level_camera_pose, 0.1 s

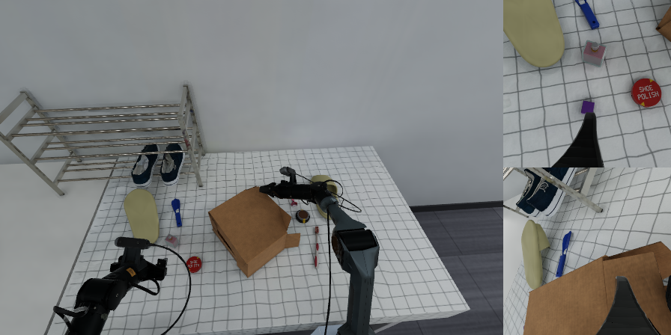R 59 776 584, -83 43 37, 56 73 40, 33. L -287 716 276, 5 79 61, 100 1 -9, 78. Camera 926, 1 74 67, 100 -1 0
R515694396417543537556573540033 L428679319505579561600501491078

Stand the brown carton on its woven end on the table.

R512695398417542536555573541034
